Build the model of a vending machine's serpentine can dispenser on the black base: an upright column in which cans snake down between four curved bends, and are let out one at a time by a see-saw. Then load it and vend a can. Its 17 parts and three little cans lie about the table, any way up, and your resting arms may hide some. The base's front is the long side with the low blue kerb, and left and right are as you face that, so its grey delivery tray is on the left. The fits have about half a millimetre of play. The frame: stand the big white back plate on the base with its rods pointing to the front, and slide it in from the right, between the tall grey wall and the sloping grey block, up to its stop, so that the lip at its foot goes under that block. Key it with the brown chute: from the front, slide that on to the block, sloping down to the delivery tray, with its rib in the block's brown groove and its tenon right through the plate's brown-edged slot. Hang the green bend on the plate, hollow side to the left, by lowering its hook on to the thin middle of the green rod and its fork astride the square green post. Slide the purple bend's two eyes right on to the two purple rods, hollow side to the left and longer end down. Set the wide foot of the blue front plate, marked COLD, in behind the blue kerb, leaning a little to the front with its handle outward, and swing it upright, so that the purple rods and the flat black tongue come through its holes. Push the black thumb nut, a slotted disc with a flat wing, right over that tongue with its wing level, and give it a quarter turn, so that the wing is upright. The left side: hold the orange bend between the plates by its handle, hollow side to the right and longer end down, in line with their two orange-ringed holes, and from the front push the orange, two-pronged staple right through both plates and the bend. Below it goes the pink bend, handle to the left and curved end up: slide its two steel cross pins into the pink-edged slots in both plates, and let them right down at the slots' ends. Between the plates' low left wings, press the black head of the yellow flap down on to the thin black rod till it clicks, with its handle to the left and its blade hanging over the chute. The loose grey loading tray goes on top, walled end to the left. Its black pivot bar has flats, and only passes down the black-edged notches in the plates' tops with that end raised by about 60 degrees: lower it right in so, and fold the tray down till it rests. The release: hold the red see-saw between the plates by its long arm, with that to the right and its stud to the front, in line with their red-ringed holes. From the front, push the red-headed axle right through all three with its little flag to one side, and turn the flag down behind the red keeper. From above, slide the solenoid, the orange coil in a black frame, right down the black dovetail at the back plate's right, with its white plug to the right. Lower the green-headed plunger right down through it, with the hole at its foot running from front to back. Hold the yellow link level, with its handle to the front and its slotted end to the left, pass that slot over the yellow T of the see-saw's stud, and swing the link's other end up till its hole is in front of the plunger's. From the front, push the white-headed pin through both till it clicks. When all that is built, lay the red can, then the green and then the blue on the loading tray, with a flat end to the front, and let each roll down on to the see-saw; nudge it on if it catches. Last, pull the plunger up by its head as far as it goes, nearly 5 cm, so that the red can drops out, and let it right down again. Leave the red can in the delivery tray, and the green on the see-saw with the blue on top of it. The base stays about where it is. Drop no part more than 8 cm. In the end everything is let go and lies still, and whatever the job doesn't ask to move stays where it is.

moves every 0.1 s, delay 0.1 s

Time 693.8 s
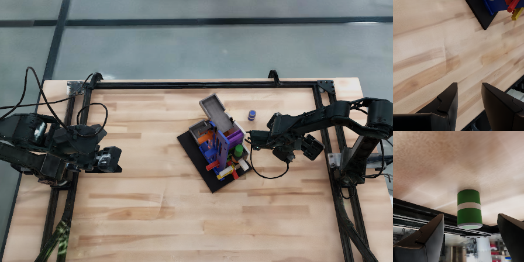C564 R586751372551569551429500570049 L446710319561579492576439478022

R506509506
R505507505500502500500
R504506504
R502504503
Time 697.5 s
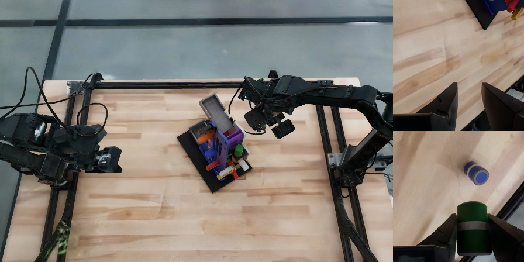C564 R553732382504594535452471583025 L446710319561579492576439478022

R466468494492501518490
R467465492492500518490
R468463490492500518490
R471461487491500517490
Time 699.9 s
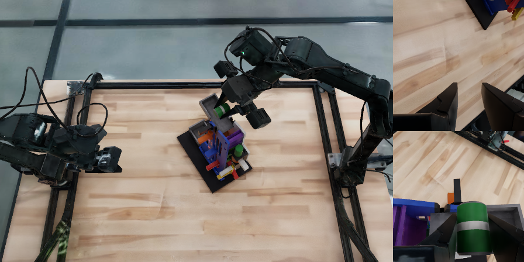C564 R511683352437573475450486586025 L446710319561579492576439478022

R498500498
R499500500
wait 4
R499505501
R498509501
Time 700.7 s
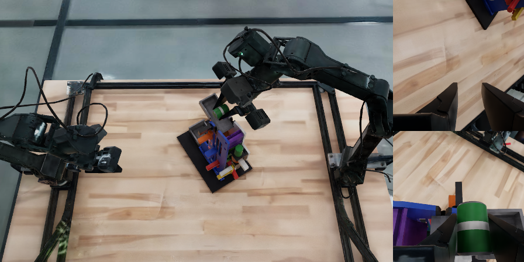C564 R510683352437573474449486585025 L446710319561579492576439478022

R498510500
R499506500
R500505501
R500505500
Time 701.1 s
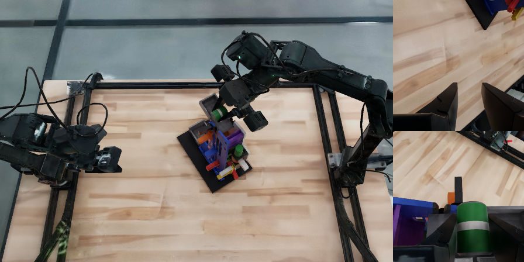C564 R509687352437573474449486585025 L446710319561579492576439478022

R500504500
R500504500
R500504500
R500504500
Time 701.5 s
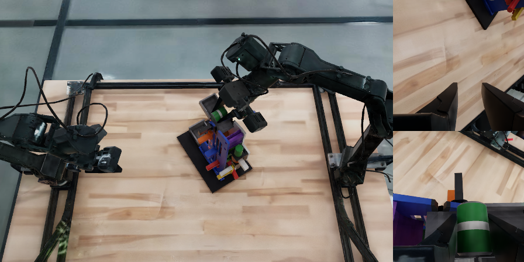C564 R509689352437573474449486585025 L446710319561579492576439478022

hold
hold
hold
hold
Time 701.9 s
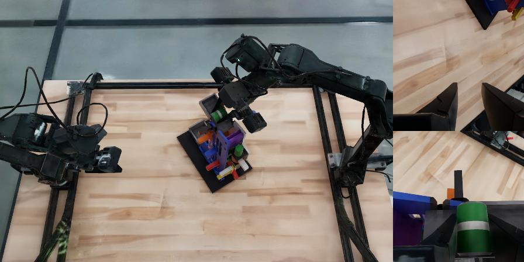C564 R509689353437573474449486585025 L446710319561579492576439478022

hold
hold
R500500500500500500514
R500499500500500501510
R500500500500500500508
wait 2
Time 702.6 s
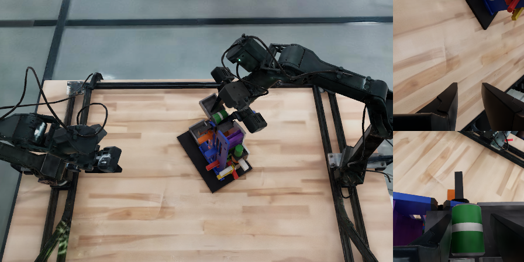C564 R509689352437573474449486585035 L446710319561579492576439478022

hold
R500493499
R501486498
R502479497
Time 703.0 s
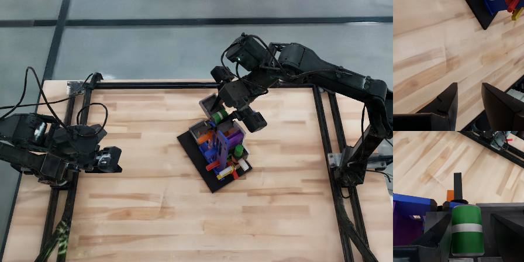C564 R509687352437573474449486585035 L446710319561579492576439478022

R502477496
R501486497
R500495499
hold
